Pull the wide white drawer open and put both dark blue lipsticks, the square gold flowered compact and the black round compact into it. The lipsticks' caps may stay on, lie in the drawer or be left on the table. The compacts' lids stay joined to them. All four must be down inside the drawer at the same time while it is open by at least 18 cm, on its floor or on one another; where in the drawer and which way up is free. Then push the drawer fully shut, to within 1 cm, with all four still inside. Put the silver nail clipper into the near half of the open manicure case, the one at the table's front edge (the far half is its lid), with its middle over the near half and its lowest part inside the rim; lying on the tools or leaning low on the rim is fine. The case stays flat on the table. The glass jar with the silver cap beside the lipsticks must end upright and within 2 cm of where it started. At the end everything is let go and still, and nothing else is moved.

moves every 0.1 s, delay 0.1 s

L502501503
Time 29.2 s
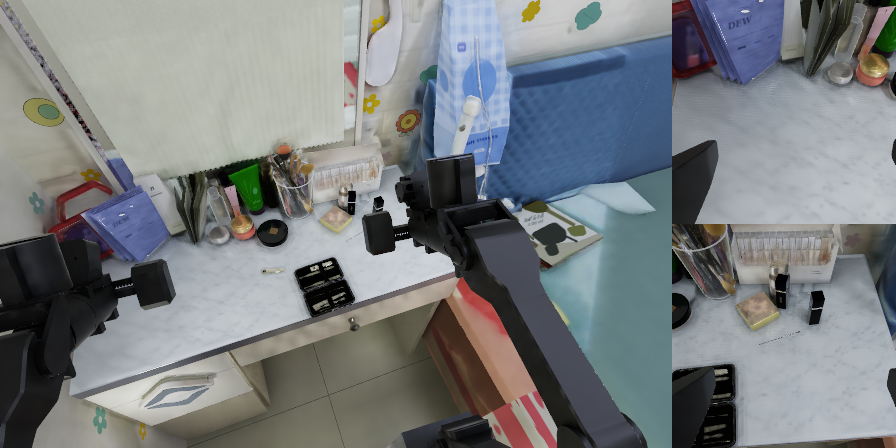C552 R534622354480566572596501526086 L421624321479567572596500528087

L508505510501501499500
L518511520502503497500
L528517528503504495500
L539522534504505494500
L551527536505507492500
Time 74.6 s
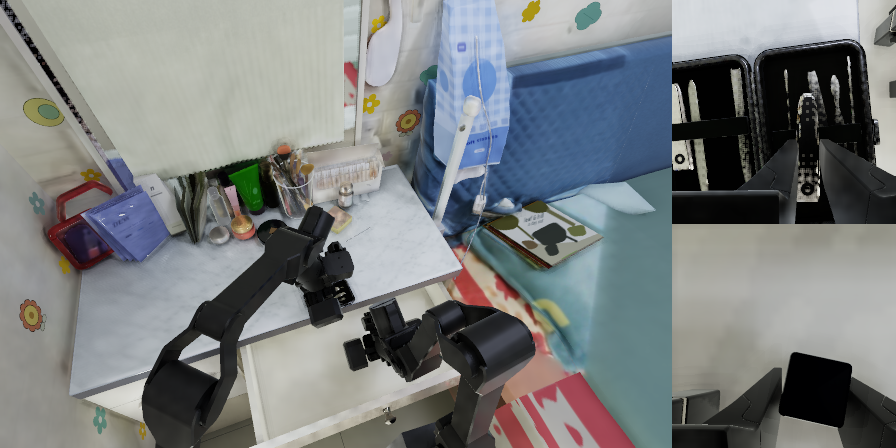C552 R529713332484587547595500532020 L500682345525595518528510405009

R500500501500500500525 L502509499496500502492
L500508499497500501492
R500494499 L500504500498500501492
R501488499 L500503500
R501485499 L500502500499500500515
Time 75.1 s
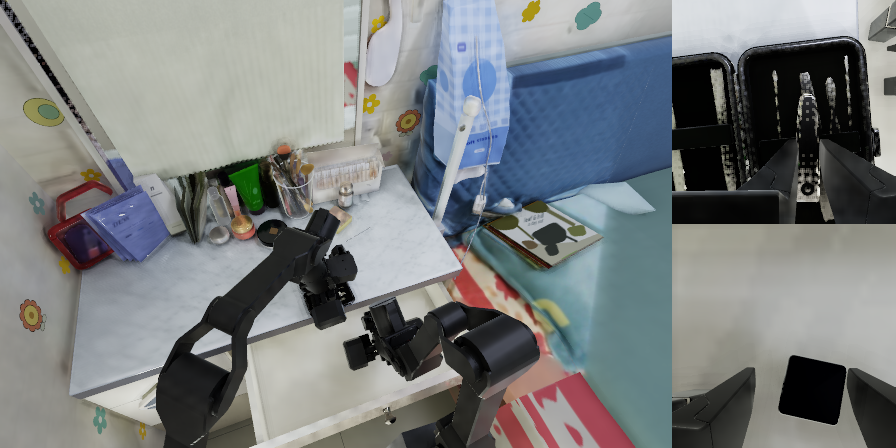C552 R529712332484587547595500532046 L500685345522597513528506404009

R500485499 L500501500499500500515
R501485500 L500500501500500500514
R501485501 L500500500
R504485502500500500529 L500495499500500500540
R505486501500500500529 L500488500501500500540
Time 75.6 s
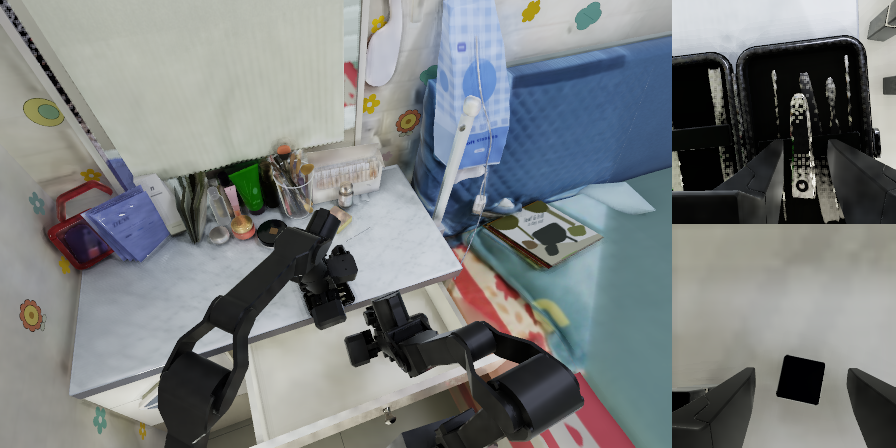C552 R530704332485587547595500532052 L500685344522597512528506404029

R507487503500500500517 L500484500503500499540
R508489504 L500483501504500498528
R510489505 L500485500505500497515
R511491505 L500485500505500497500
R511491505 L499492500503499498500
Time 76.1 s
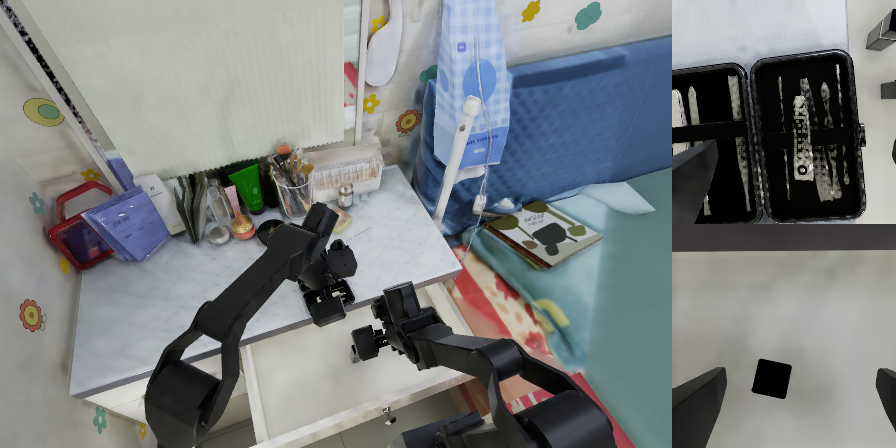C552 R534699333485587547595500532075 L501679345524596517528510405087

R510492505 L500496500
R507494504
R506495504
R506494503
R507494503
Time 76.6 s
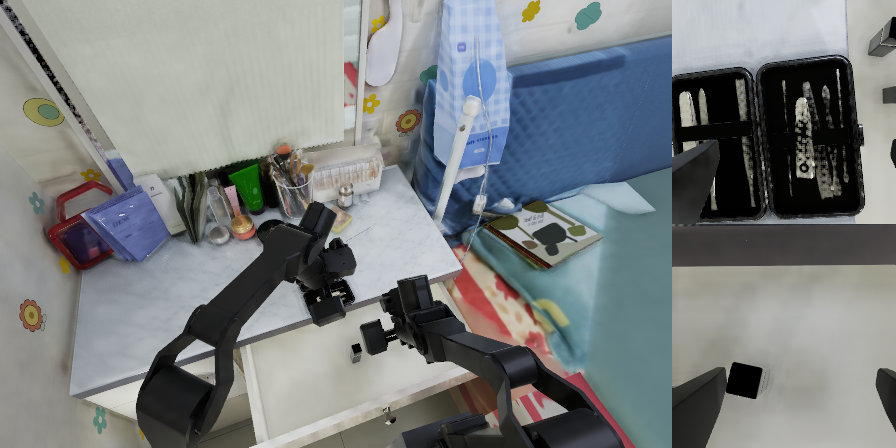C552 R538696335484587547595500532075 L501676345526595520529512405086

R504496503
R504497502
R504496502
R505496503
R504496503
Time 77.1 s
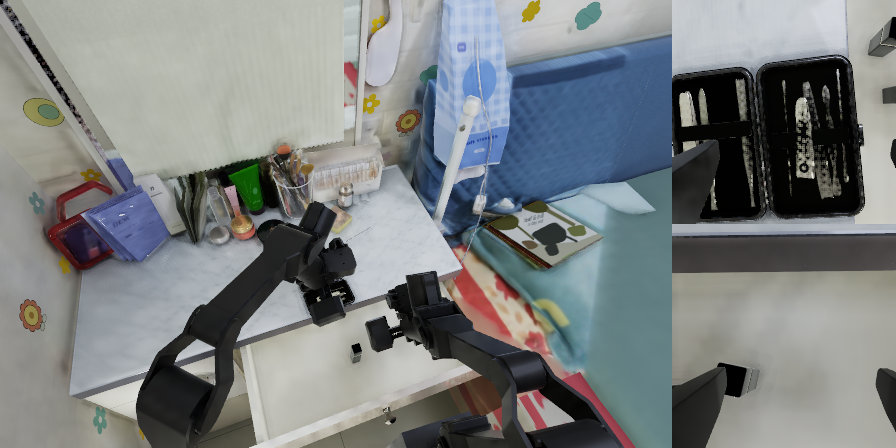C552 R540694336484587547595500532075 L501676345526595520529512405086

R504496502
R503496502
R503497502
R503497502
R503497502
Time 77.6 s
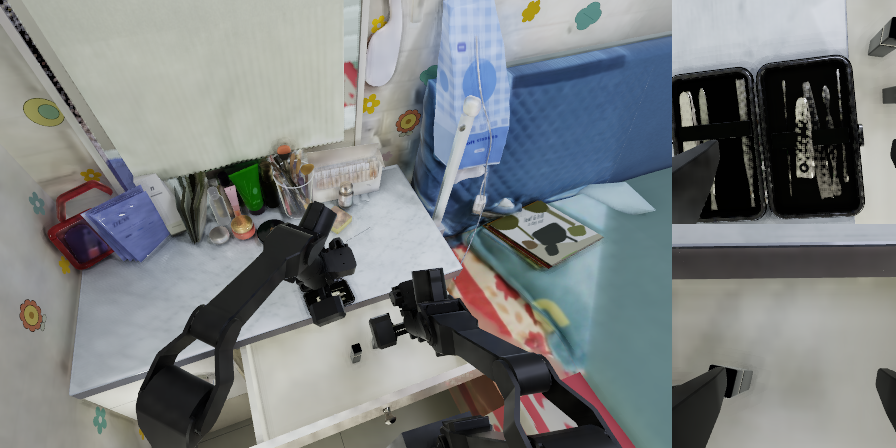C552 R542692337484587547595500532075 L501676345526595520529512405086

R504497502
R503497502
R503497502
R503497502
R503497502
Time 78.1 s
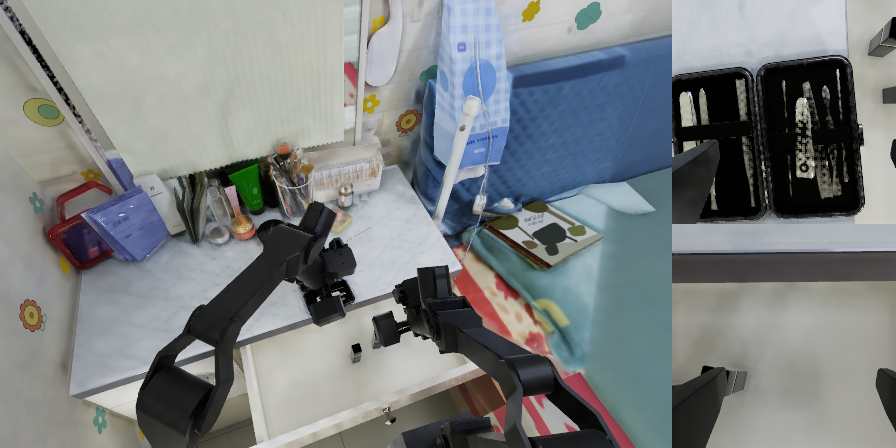C552 R544691337484587547595500532075 L501676345526595520529512405086

R504497502
R503497501
R501498501
hold
hold
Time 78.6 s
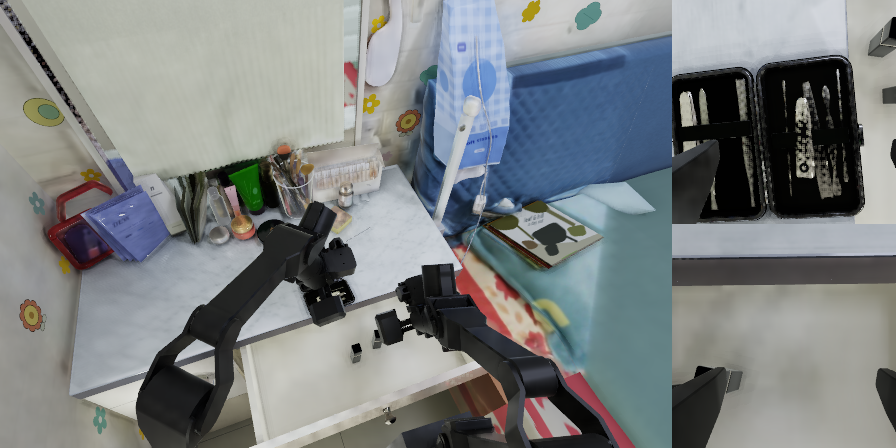C552 R545690338484587547595500532075 L501676345526595520529512405086

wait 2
L499500501
L498500504500496500500
L495500507500491500500
L492501511499487499500
L490501515499483498500
L488500518500479497500
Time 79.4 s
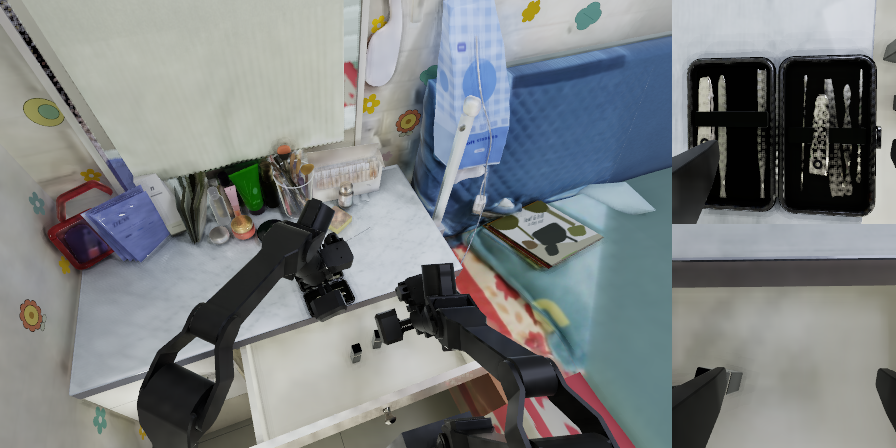C552 R545690338484587547595500532075 L499676347524595522538512408086

L486500520500476496500
L484500522500474496500
L482499523500472495500
L480499523501470494500
L478499525502468493500
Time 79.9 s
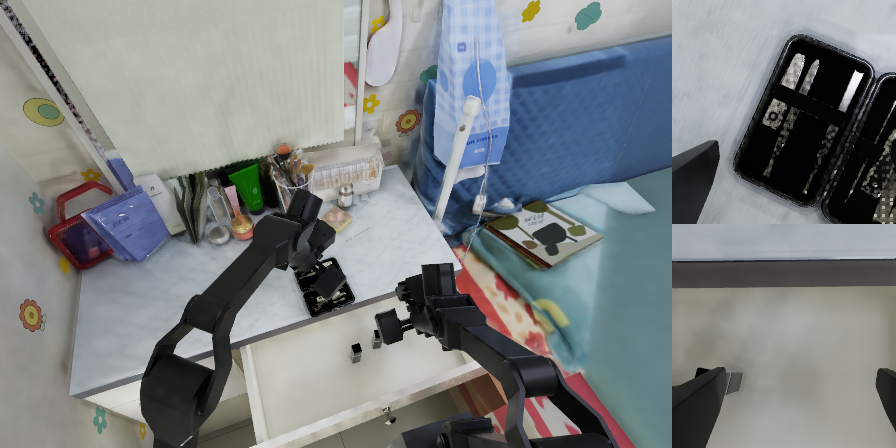C552 R545690338484587547595500532075 L491676358517593532576508436086

L478499525502468492500
L477498524502468492500
L476498523502468491500
L476498522503469491500
L476498521504469491500
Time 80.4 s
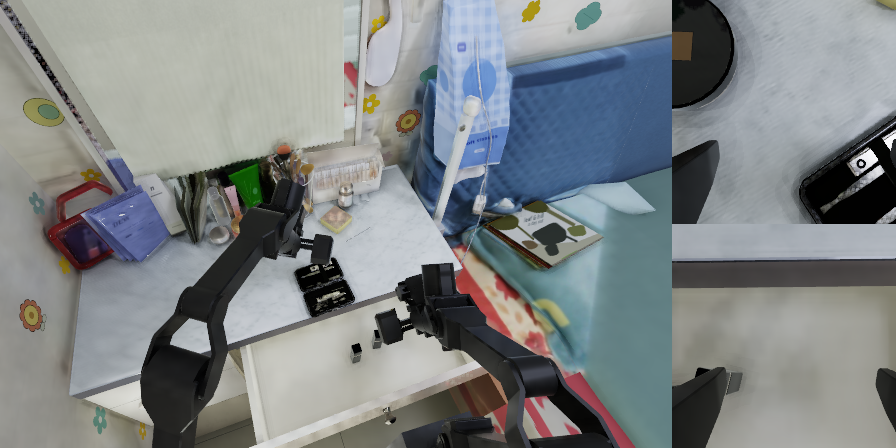C552 R545690338484587547595500532075 L480675370507590543599498487086

L477498519504471491500
L479497518505473491500
L479498516505476491500
L481498514504478492500
L484499511503481493500
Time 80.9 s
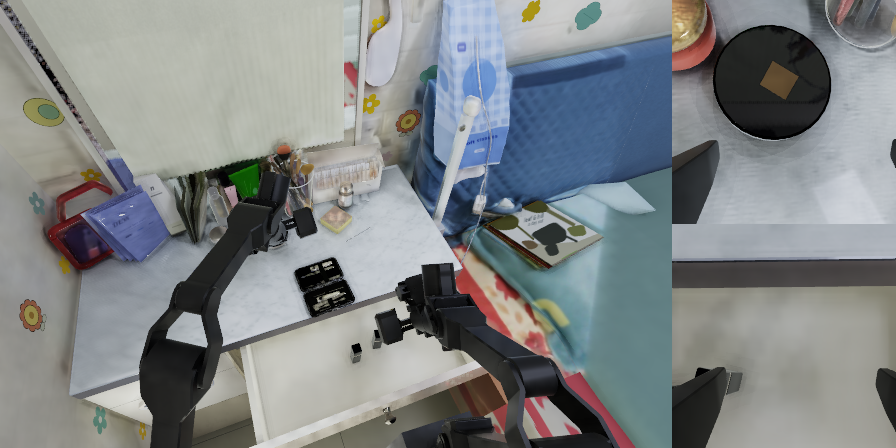C552 R545690338484587547595500532075 L470674379497586551593484533086

L486498509503485494500
L490500506503490496500
L494500504502494498500
L498500502
L500500501
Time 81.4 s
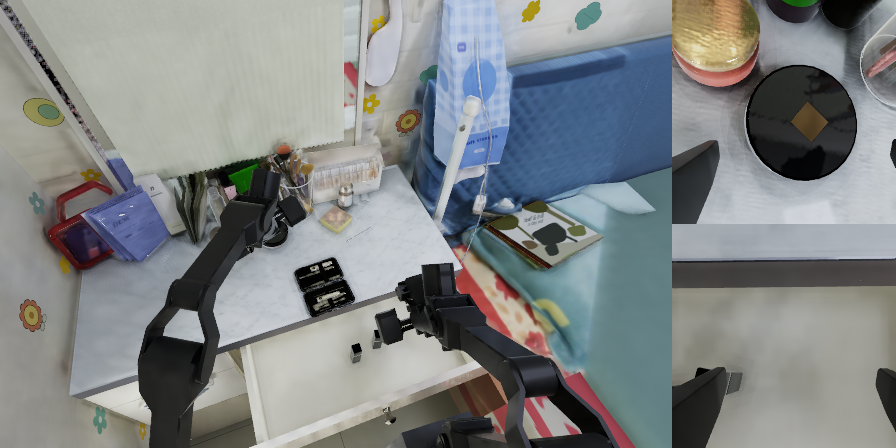C552 R545690338484587547595500532075 L464674383492584554583476550086

hold
hold
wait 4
L500506503
L501510506
L499512508
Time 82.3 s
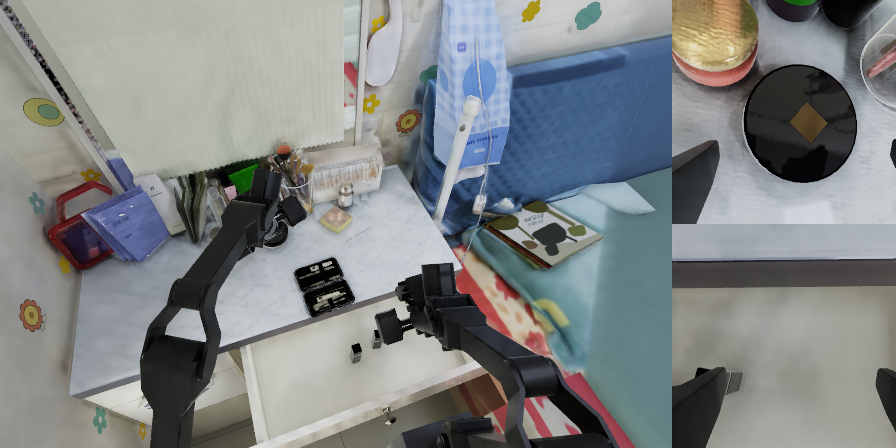C552 R545690338484587547595500532075 L464675384492584553583476550086

L500512508
L500511508
L499511508
L500507505
L500506505
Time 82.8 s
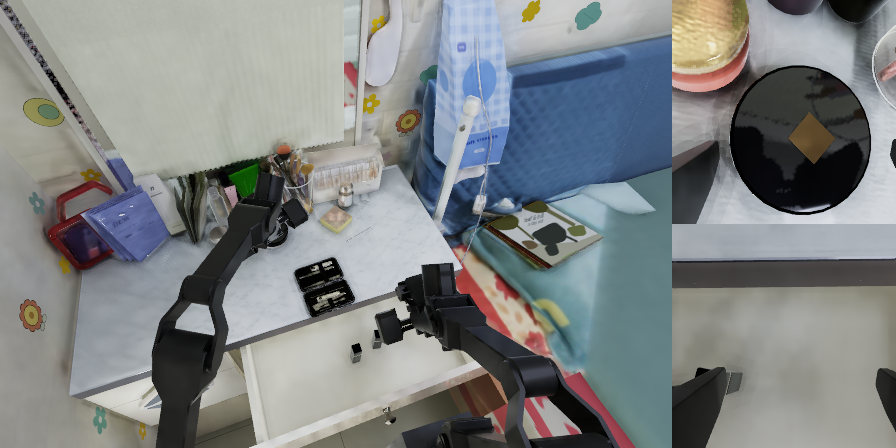C552 R545690338484587547595500532075 L465681387492584553583476550086

L499506506
L498505504
L500504503
L499505504
L500505504
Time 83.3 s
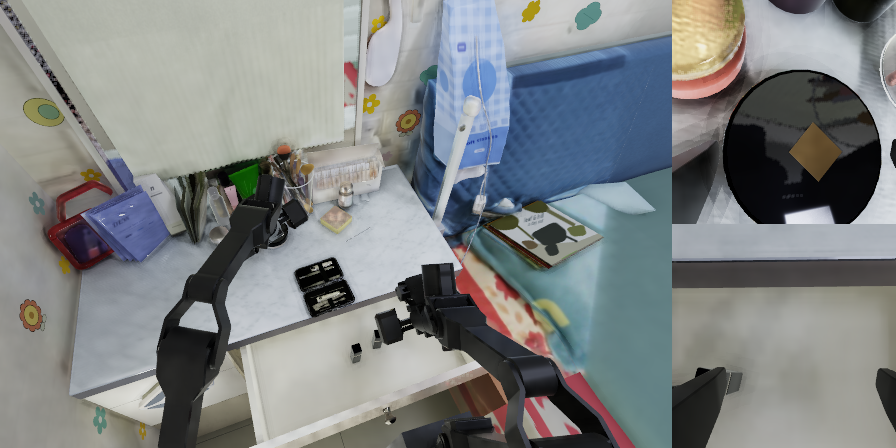C552 R545690338484587547595500532075 L464683389492584553583476550086

L499505502
L499504500
L499504500
L499505500500500500472
L499504500500500500472
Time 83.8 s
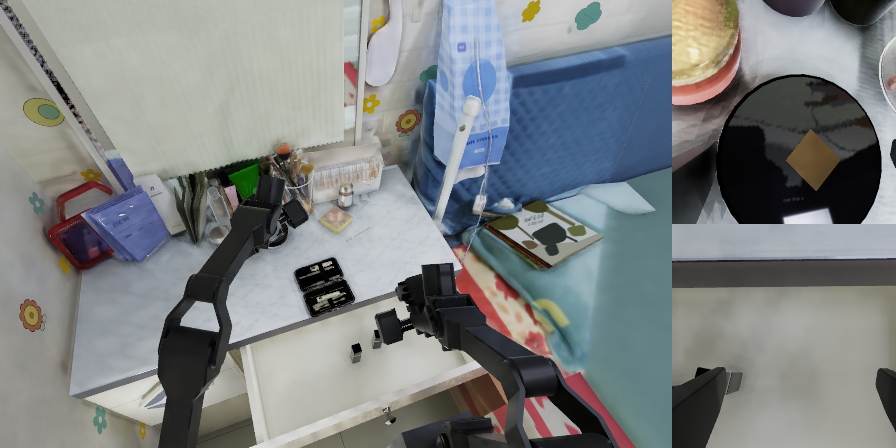C552 R545690338484587547595500532075 L464684390492583554583476550082

L500504499499500500481
L500503499499500500483
L500498497499500500483
L500492495499500500483
L500489494
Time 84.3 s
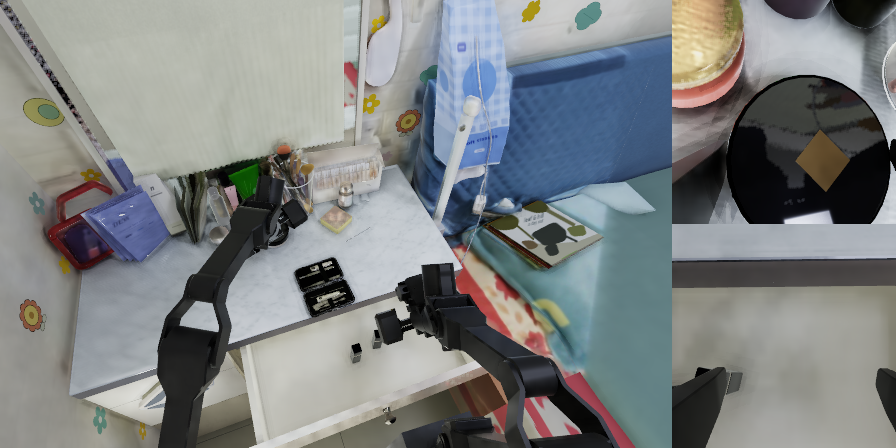C552 R545690338484587547595500532075 L464684390491584554583476550076

L498486495
L499485498
L499487498
L499492500
L499495501
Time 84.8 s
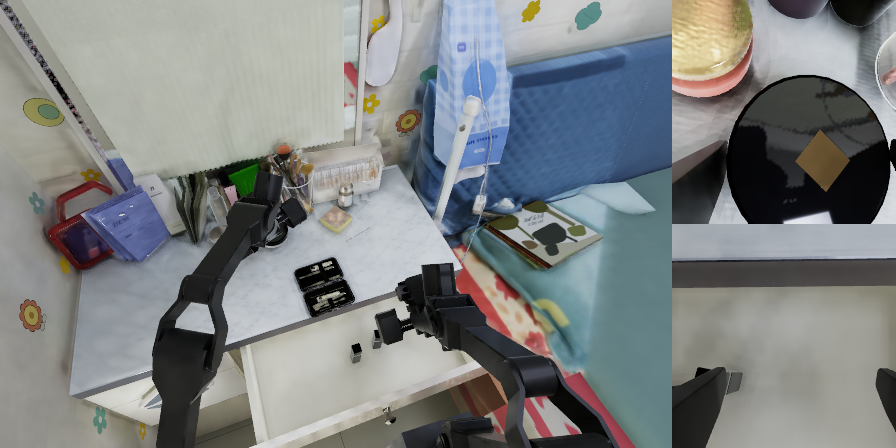C552 R545690338484587547595500532075 L464680387492585553583477550076

L500497501
L500496501
L499497501
L500497501
L499498500
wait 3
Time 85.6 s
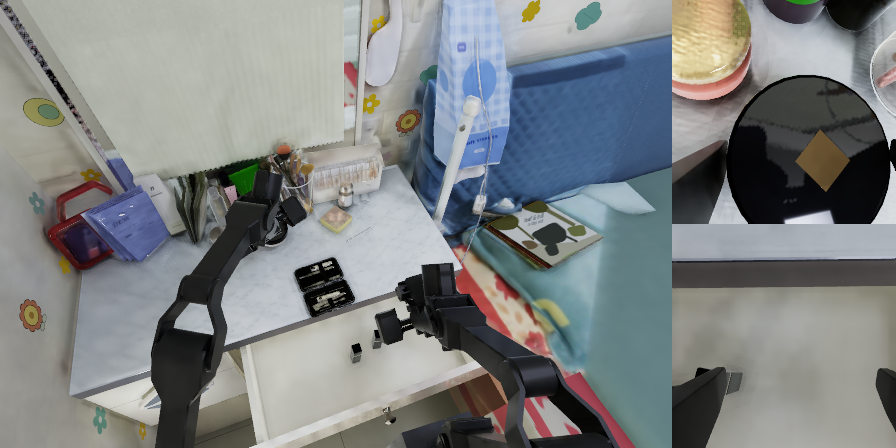C552 R545690338484587547595500532075 L464679387492584553583476550076

hold
L502500499
L505499496
L511497491500502500490
L516497484
L519496479500502500490
L522496473500503499490
L523497468500503499490
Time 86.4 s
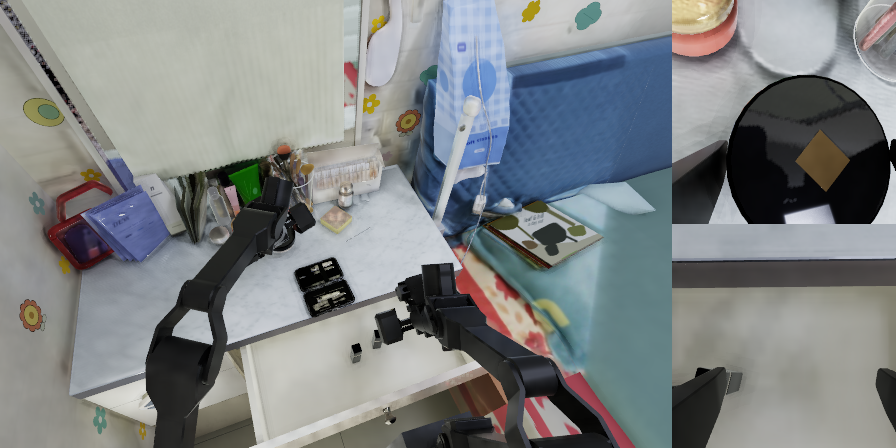C552 R545690338484587547595500532075 L470678380493584553585477548076

L523498463499504500490
L523498458499504500490
L522500454500504500490
L519502451500504500490
L516504448500504500490
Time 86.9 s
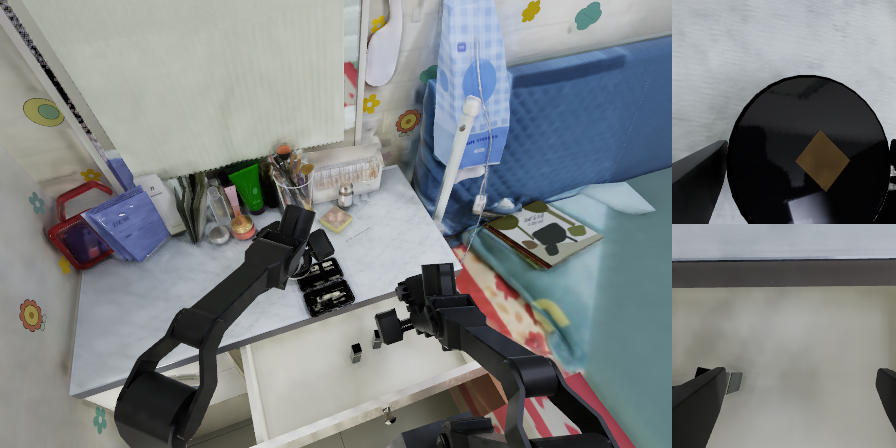C552 R545690338484587547595500532075 L482676360497584553588477542076

L512505447500504500490
L509508447499504500490
L506510448499504500490
L502510451500503500490
L500511455500503500490
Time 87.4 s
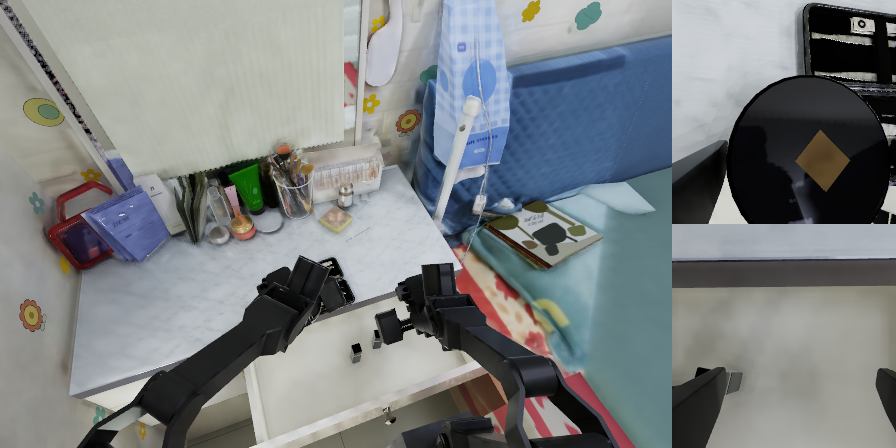C552 R545690338484587547595500532075 L487678336501585553590477536076

L498511460500503500490
L497510466500503499490
L496509472
L496507480500501500490
L499504488
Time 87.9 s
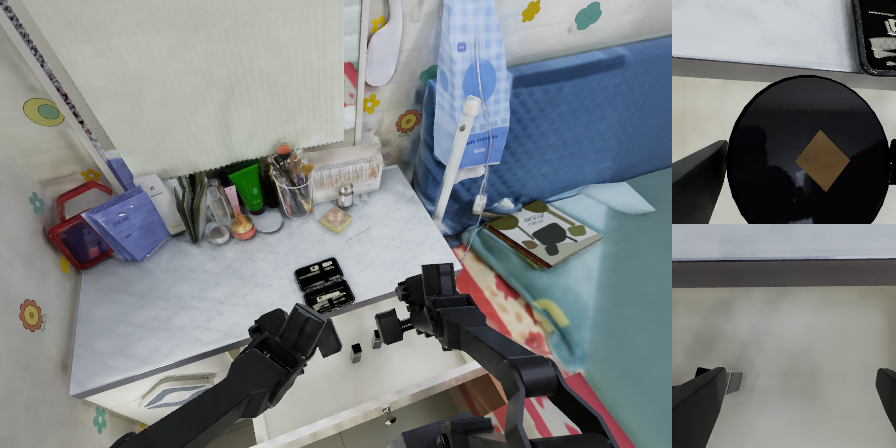C552 R545690338484587547595500532075 L485683316503585553592476532076

L499502495
hold
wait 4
R500500501
R498497506500498500500
R496493512500497500500
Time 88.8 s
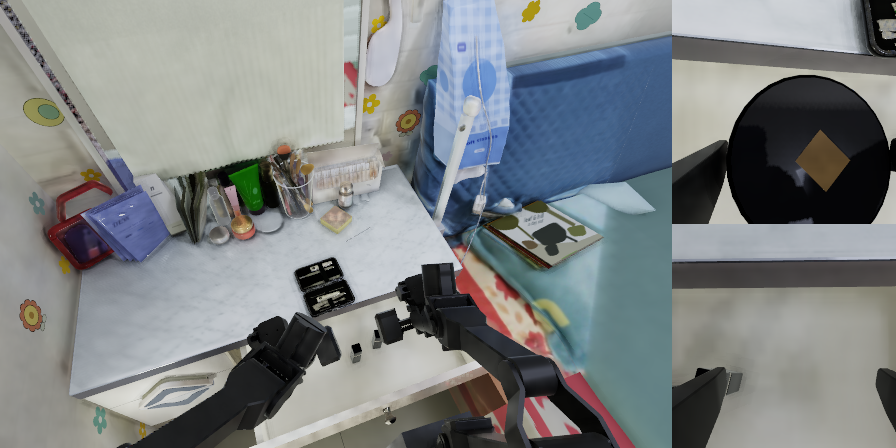C552 R545690338484587547595500532075 L485684314503584553592477531076

R493490518500496499500
R491488524500495499500
R489486529499494499500
R487485533499494499500
R485484536499493499500
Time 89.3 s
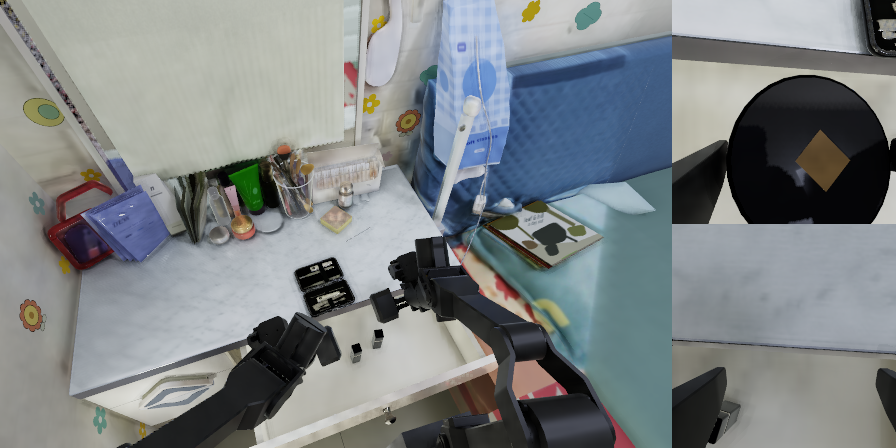C552 R541684350481587545592500540075 L485684314503584553592477531076

R483485537499492499500
R481484539499491499500
R480485540499491499500
R479486539499491499500
R478489538499491499500
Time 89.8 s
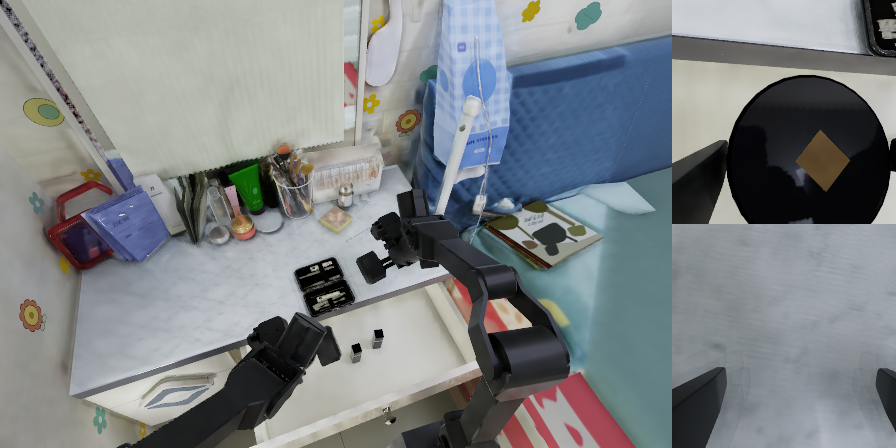C552 R532677369476589540585499552075 L485684314503584554592477531076

R477491536499490499500
R477492534499490499500
R478495531499491499500
R478496528499491499500
R479499524499492499500
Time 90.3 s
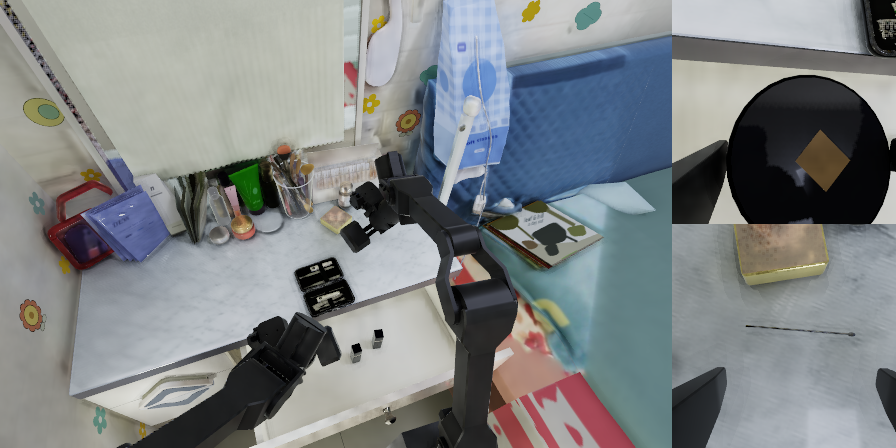C552 R521674386472590533576499565075 L485684314503584554592477531076

R481500520500492499500
R483502517500493500500
R484501514499494500500
R486502511499495500500
R489502508500495499500
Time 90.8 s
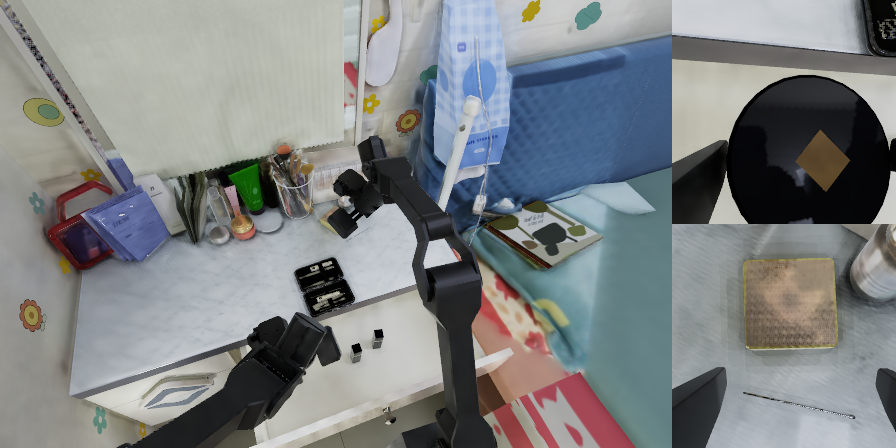C552 R513674396468590529567500574075 L485684314503584554592477531076

R492502505500497500500
R495501503
R499501502
hold
hold
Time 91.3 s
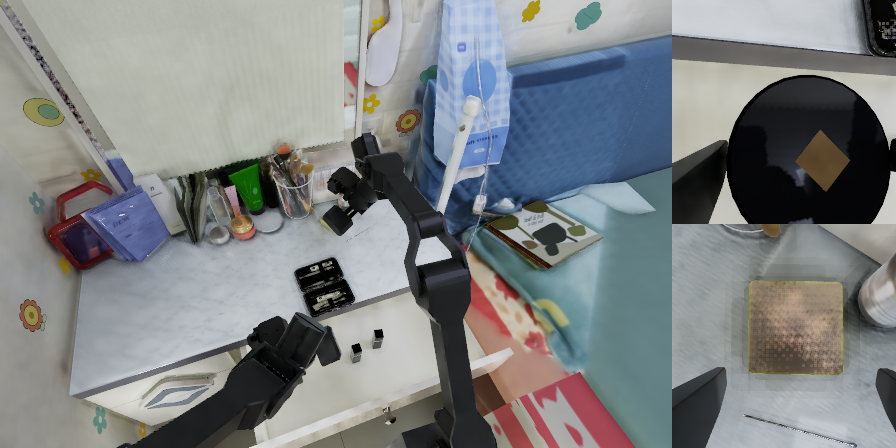C552 R510675398467590527564500577075 L485684314503584554592477531076

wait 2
R497506501
R495511503
R494514503
R495513503
R495512504
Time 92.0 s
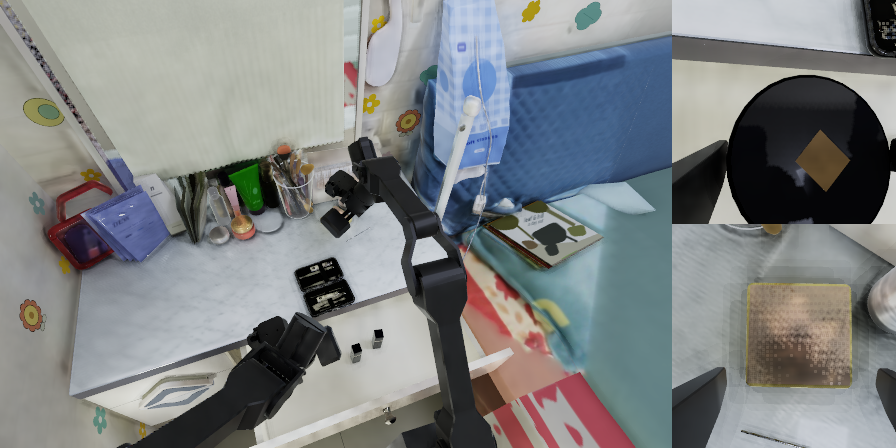C552 R508679399467590527564500577075 L485684314503584554592477531076

R495512503
R496508502
R497508502
R497508503
R497507503
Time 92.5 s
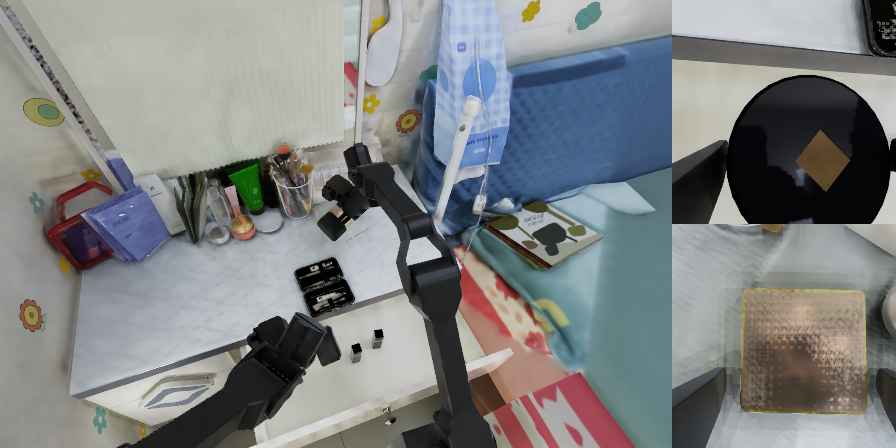C552 R506684400467591527564500577075 L485684314503584554592477531076

R498505502
R498505502
R498505501
R498503500
R499502500500500500465
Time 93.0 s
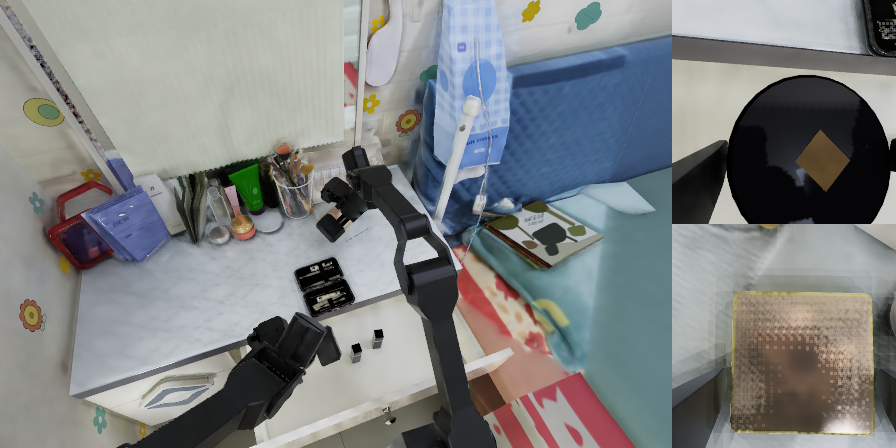C552 R505686401467591527564500577075 L485684314503584554592477531076

R499502500500500499465
R500501500500500500478
R501501500500500500482
R501496497499500500482
R502490495500500500482
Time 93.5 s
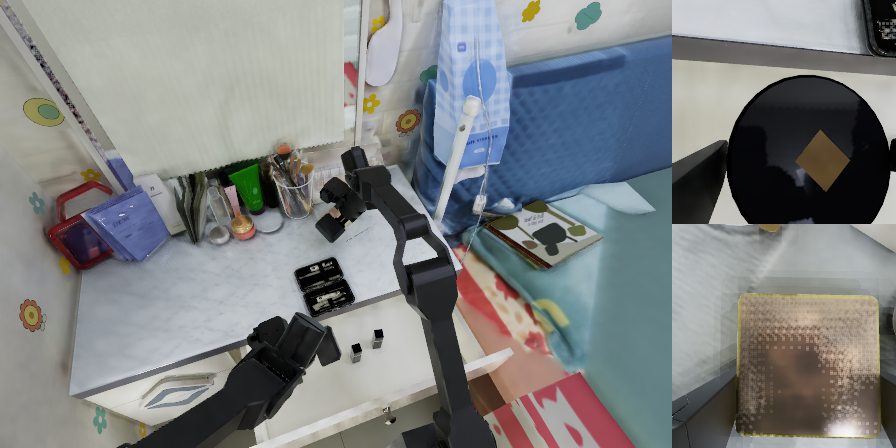C552 R505686401467590527564500577058 L485684314503584554592477531076

R502487494
R502486495
R501492497
R501496499
hold
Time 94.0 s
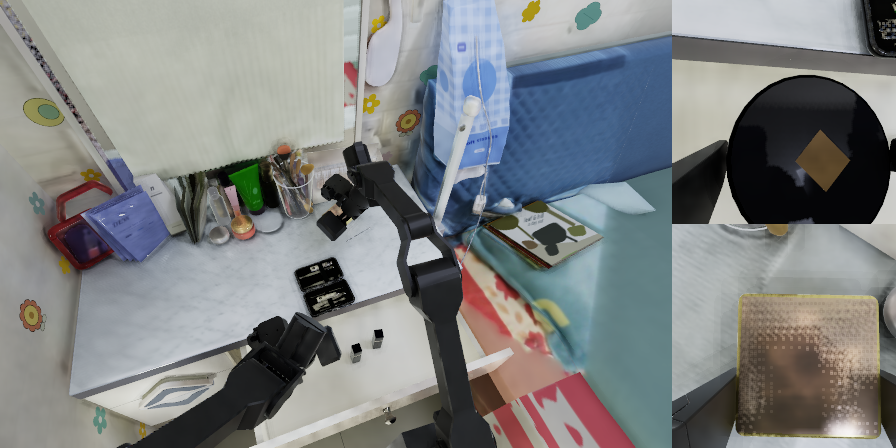C552 R506682399467590527564500577058 L485684314503584554592477531076

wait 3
R501499499
R506497498500502500490
R511496496499503499490
R517495494499505500490
R523494492500506500490
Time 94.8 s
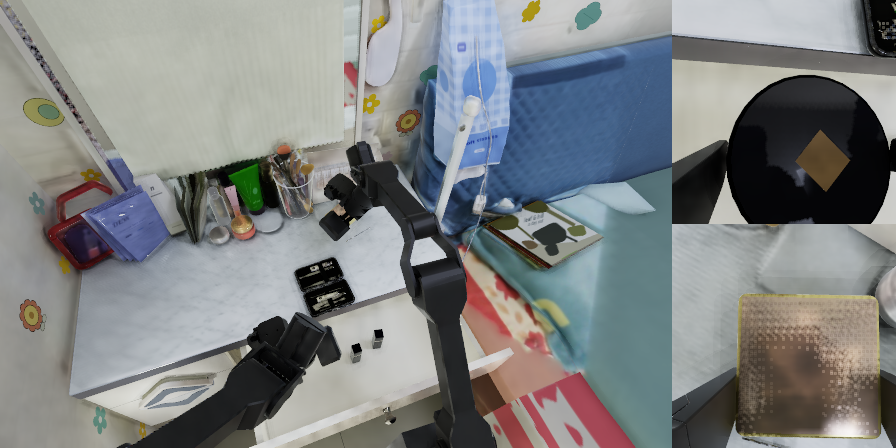C552 R509680398469591528566500575058 L485684314503584554592477531076

R528496487500507500490
R531494484500508500490
R534494480499510500490
R536495476499510500490
R538497472500511500490
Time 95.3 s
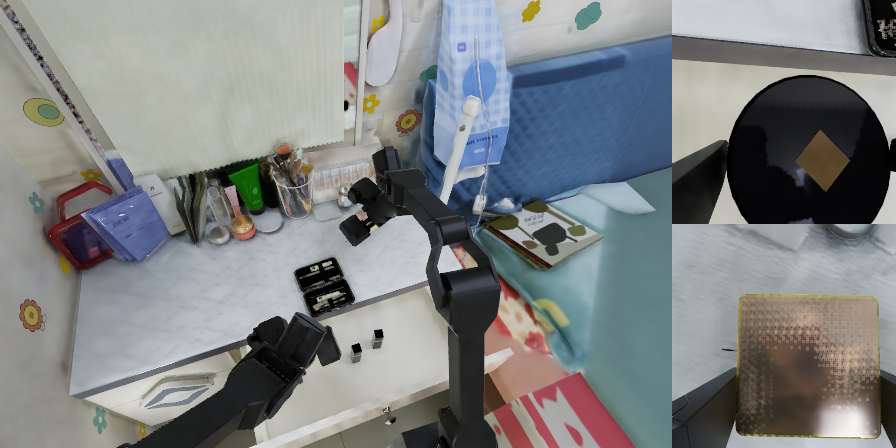C552 R524677390473591532576500565058 L485684314503584554592477531076

R538500468500511500490
R537502464500511500490
R536504461499511500490
R533507458499512500490
R530508457500512500490
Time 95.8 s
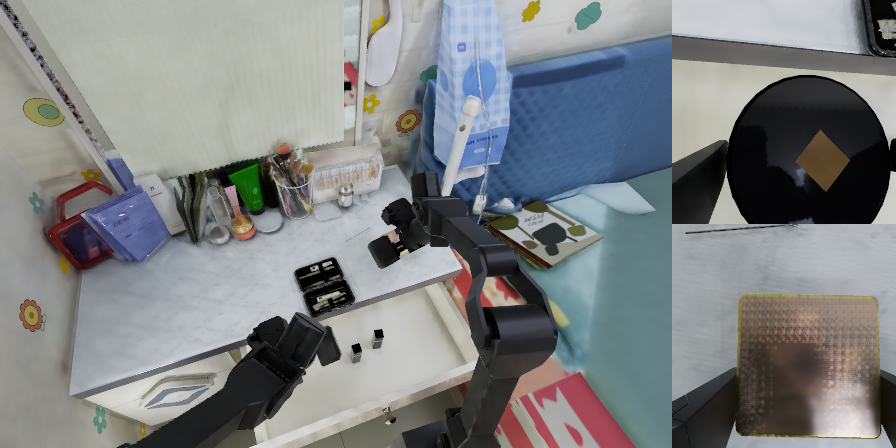C552 R542677372480591536587500549058 L485684314503584554592477531076

R527511456500511500490
R525513457500510500490
R522514459500510500490
R518514462500509500490
R514514465500507500490
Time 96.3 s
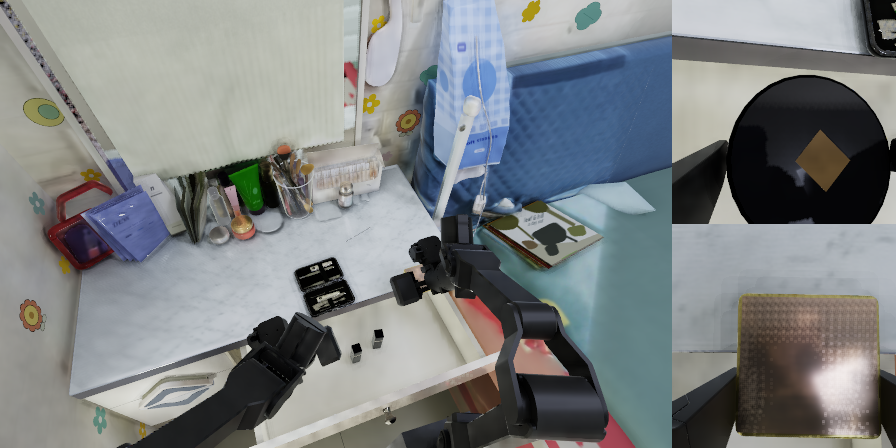C552 R554682351487591540595500532058 L485684314503584554592477531076

R511513470500506500490
R508511476499505500490
R506508482500504500490
R503505489
R501502496
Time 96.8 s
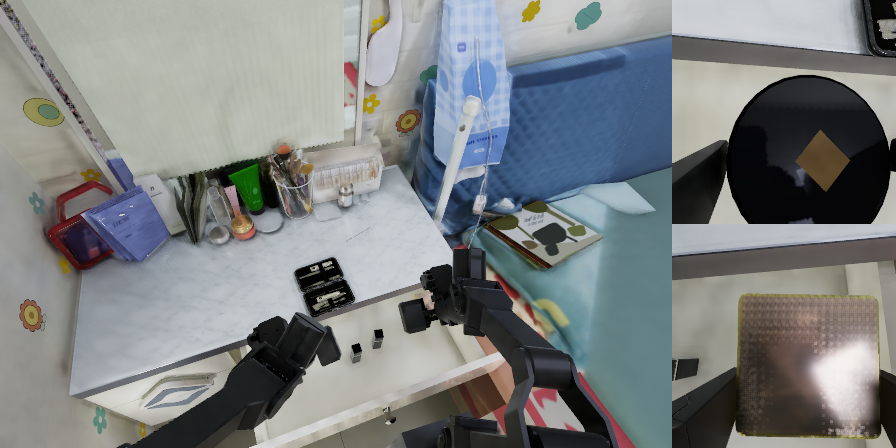C552 R559687339491591541597500523058 L485684314503584554592477531076

hold
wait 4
R500506500 L501506501
R500512500 L503511502
R500516500 L503515502
R500515501 L502515501
